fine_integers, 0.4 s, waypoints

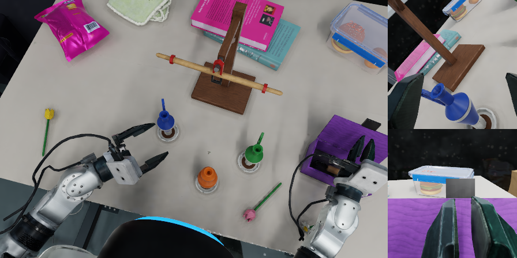R 366 -311 134, 97 -20 14, -20 -98 -2, 9. L 256 115 137, 73 -67 -11, -58 -52 -63, 63. Camera 88 -9 693, 36 9 -93, 25 -97 0
36596,-31070,13403,19590,-2152,22662,923,25648,11527,13708,17475,-15126,20631,6309

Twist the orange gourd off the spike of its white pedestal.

36607,-31077,13387,19585,-2150,22661,939,19878,5683,7753,19277,-9616,16903,7046
